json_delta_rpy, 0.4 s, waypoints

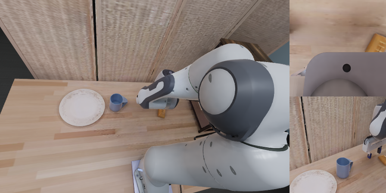R 354 -29 112, 0 0 -100, 5 -100 0, 77. Camera -1 251 804, 49 -30 -82, -16 -95 26

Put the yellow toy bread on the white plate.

{"arm": {"position": {"x": -1.8, "y": -118.3, "z": -45.2}, "rotation": {"roll": -0.3, "pitch": 0.2, "yaw": -21.8}, "grip": 0.98}}
